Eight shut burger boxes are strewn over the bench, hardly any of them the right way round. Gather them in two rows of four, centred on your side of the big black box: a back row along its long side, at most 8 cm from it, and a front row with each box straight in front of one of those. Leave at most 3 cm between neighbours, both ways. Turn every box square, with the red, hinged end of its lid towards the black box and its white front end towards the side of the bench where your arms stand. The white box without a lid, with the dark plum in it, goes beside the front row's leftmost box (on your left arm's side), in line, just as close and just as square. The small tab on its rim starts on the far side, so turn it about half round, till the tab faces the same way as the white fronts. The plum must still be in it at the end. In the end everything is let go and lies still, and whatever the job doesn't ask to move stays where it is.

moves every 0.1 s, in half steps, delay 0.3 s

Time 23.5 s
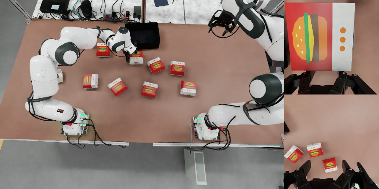C572 R620678408502600496594497465084e630610292 L470777424501600500504500400059e394648354

R438538479506514502500 L506508499499494504500
R437540478505514504495 L503486500499494504500
R434540479506516505495 L498462499500494503500
R425546480506518505495 L497440498500494503500
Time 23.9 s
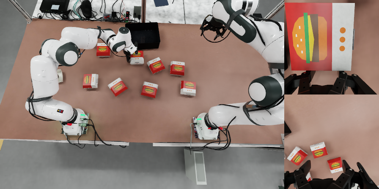C572 R611685407502600497591497459084e628610292 L472777424501600500504500400059e395648354

R440538481505514504500 L494442495499494502500
R438540479505514504500 L490426490498494503500
R434542481505516504500 L485416489498494503500
R425550484503518502500 L482406487
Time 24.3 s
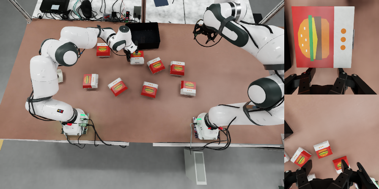C572 R601692406501600498589498454078e627610291 L472773425501600501505501400059e394647354

R438540487503514502500 L483424485
R434544489502514504500 L477448473498510503500
R432550495502514504500 L471472459496520502500
R422558495500516503500 L465488447496528502500
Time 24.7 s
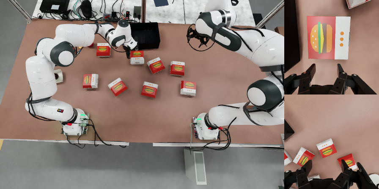C572 R592698404501600499586498448078e626610291 L472762426501600501507501400059e393642351

R435550497500514503500 L465496450496522502500
R432552497500514503494 L457496441499524502500
R432554497500516503494 L452496430499526502500
R425558497500516503495 L443496419499530502500
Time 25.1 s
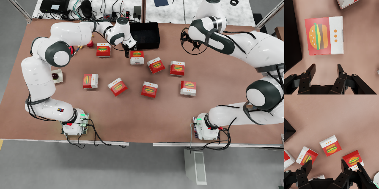C572 R583704402501600500582499443078e625610292 L470757423500600501497501400059e390638348

R440548498500514500500 L448494429499522502500
R437550498500514500500 L442492423502524501500
R436552500501514498500 L439492418502526501500
R429556502503514500500 L433494406502530501500
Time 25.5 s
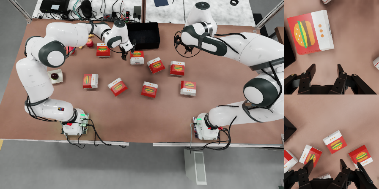C572 R573711401500600500578500438072e623611296 L466757416500600499482499402059e387633345

R442546505504512498500 L439494421502522501500
R439550505502512497500 L436494418502522501500
R436552505502514497500 L433492416502526501500
R425556507502514497500 L429494408502530501500
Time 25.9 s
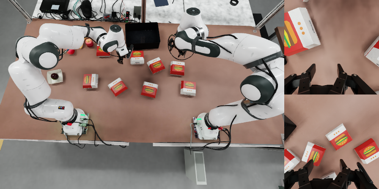C572 R563719399499600499574500433072e621612301 L460757407501600499468499405059e383627339

R437544508501512498500 L437494424502522501500
R433548510503512500494 L434492424503522502500
R432550512503512500494 L432492420503524502500
R423554510503514500494 L428492412503528502500
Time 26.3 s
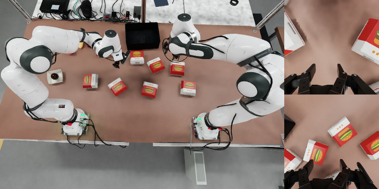C572 R554726398500600499570500428072e618614306 L454757396501600498455499411059e380621331

R435546507501512498500 L435494430505522504500
R430548508501512498500 L436492438508522503500
R428550510503514500500 L441492445508524503500
R418556510503514500500 L443492443506528502500
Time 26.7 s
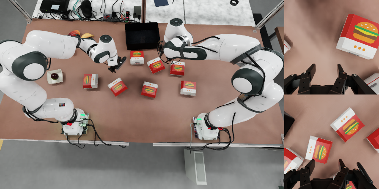C572 R545733397500600499565500424066e615617312 L448757385502600497442498418059e379616322

R434546509503512500500 L449492458506522505500
R431550509503512500500 L455492467508522503500
R430552511503514500500 L460492473508524503500
R421556509504516498500 L465494474506528502500
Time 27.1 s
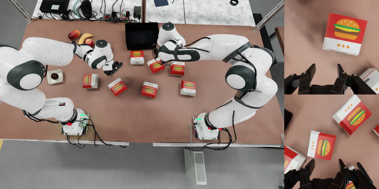C572 R536740396500600499560499420066e611621317 L442757377502600497431499428059e380613312

R435546511504512498500 L468494479506522502500
R432550512503514500494 L475512487506512502500
R431554513503518500494 L482530491506504502500
R447542515504516498495 L488528493
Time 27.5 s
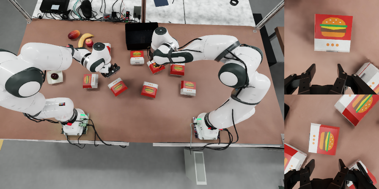C572 R526746394500600499555499417066e606626323 L438757373501600498421499438059e381611306

R452538514504516498500 L489542495
R457532515504518498500 L492554497
R468540516506516499500 L494566498500494500500
R478550516506510499500 L497574498498492499500
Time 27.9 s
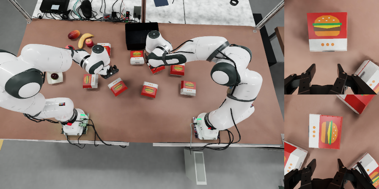C572 R518753394500600498549498413060e601631327 L437759372500600500418500443059e381612306

R488562516506506499500 L497576498497492498500
R492568514 L500576497497494498500
R494568515 L505568496497494498500
R492566514 L508558499498494499500
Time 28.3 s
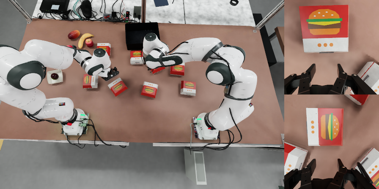C572 R514758394500600498543498410060e598635329 L435766372499600501418500443059e380614315

R491548513 L510540500500494500500
R491542513 L508524503
R491536513 L506512505
R493532512 L504504505503494500500
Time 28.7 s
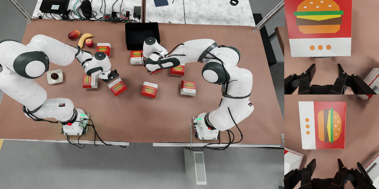C572 R515768394500600498543498410060e595639332 L435776371500600499418500443059e378618326

R493530512 L501504506504494501500
R493528512 L499504504502494501500
R492526511 L499504502
R492526511 L499504502
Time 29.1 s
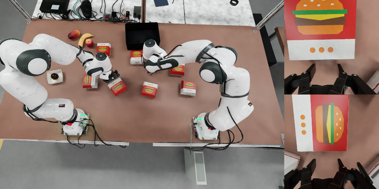C572 R514773394500600498543498410060e594641333 L436777371501600499418500442059e379619328

R492526511 L499504502
R493522512 L499504502
R492516514 L499504502
R492510514 L499504502
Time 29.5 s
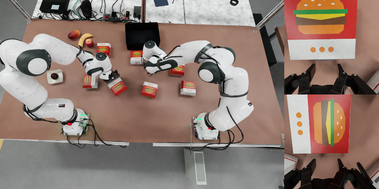C572 R514776394500600498543498410060e593643334 L436777371501600499418500442059e379619328

R493508512
R493506512
R495506511
R495506511
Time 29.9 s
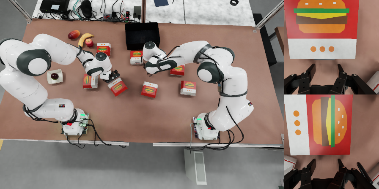C572 R514777394500600498542498409060e593644335 L436778372500600499420500441059e379619328

R495506511
R495506511
R495506511
R494506508
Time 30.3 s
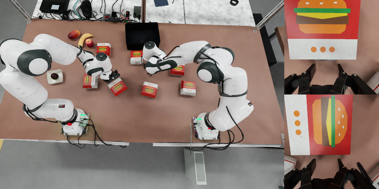C572 R514777394500600498542498409060e593644335 L436778372500600499420500440059e379619328

R494506505
R496504505
hold
hold
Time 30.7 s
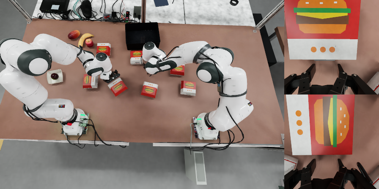C572 R514778395500600500542500409060e592644335 L436778372500600499420500440059e379620329

hold
hold
hold
hold
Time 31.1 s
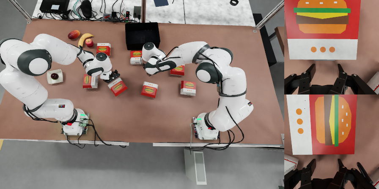C572 R513778396500600500542500409060e592645335 L436778372500600499420500440059e379620329

R516496505 L511498485
R533494512 L520496473
R542494506500488500500 L518496461500488500500
R547494497499474502500 L513496452502476501500
R549492481497458500500 L498496449502462501500
R551488468497450500500 L485496447502454501500
R551482461497444500500 L476492448503448500500
R556478461499442502500 L473488448503446500500
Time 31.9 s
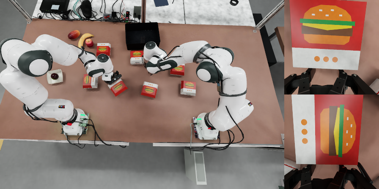C572 R517780398501600501547501412060e593645336 L439778368500600499424499435059e380619328

R560478462499440502500 L476486448504444501500
R565478466497440500500 L479484447504444501500
R565478469497440500500 L483484448504442501500
R565478473500442500500 L486484448504442501500
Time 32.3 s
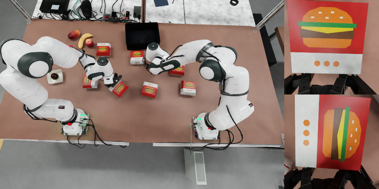C572 R522780396500600501568500426060e596643336 L438779362500600498443498418059e382619326

R562478476500442500500 L488484449504442501500
R563480479500442500500 L491484451504442501500
R561480481499440502500 L493484452504442501500
R561480485499440502500 L496484455504442501500
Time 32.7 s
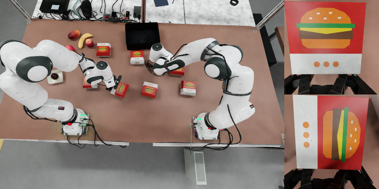C572 R528780394500600500585500448060e601640337 L438779355500600498468498405059e383617322

R560478489499440502500 L499486457506442502500
R560478492500440500500 L502486460506442502500
R558478495500440500500 L506486462504442501500
R557480497500440500500 L510486463504442501500
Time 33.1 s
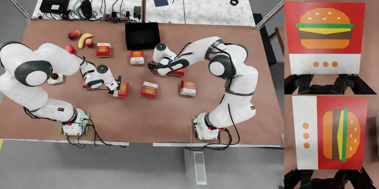C572 R535780394500600500597500474060e606638337 L439779348500600498496498400059e385616318

R554480500500442500500 L510486465506442499500
R555480503500442500500 L514486468506442499500
R542480506500452500500 L516486472506442499500
R530480510500464500500 L517486473504442501500
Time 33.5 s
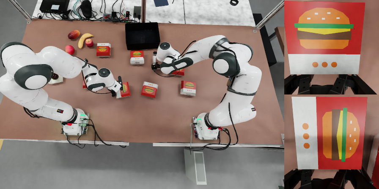C572 R541780396500600500600500502060e611637339 L442779342499600498525498403059e387615316

R515482516500478500500 L521486478503442500500
R505484524498486499500 L526486482503442500500
R507484528498480499500 L532486486504442498500
R513488529497472498500 L535488489503442500500
